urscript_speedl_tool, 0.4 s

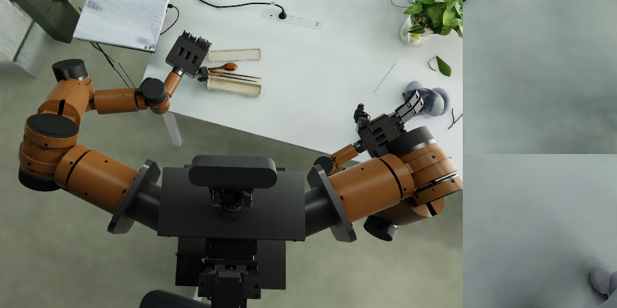R 560 1132 461, 3 62 78, -100 0 4, 150, tips -94 -46 167, -184 -207 115, -160 -231 112, -38 -91 42, -19 -109 35. L -146 1211 708, -2 99 11, -16 -12 98, 75, tips -96 69 153, -120 145 150, -96 166 151, -37 90 42, -19 109 34. Camera 1248, -1 97 24, 100 1 0

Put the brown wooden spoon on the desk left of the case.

speedl(in_tool([0.000, 0.000, 0.000, 0.00, 0.00, 0.00]), a=5) # right
rq_move(0) # right
set_thumb([0.000, 0.000, 0.000]) # right
set_index([0.000, 0.000, 0.000]) # right
set_middle([0.000, 0.000, 0.000]) # right
set_ring([0.000, 0.000, 0.000]) # right
set_little([0.000, 0.000, 0.000]) # right
speedl(in_tool([0.002, -0.005, 0.003, -0.02, -0.02, 0.02]), a=5) # left
rq_move(129) # left
set_thumb([0.000, 0.000, 0.000]) # left
set_index([0.000, 0.000, 0.000]) # left
set_middle([0.000, 0.000, 0.000]) # left
set_ring([0.000, 0.000, 0.000]) # left
set_little([0.000, 0.000, 0.000]) # left
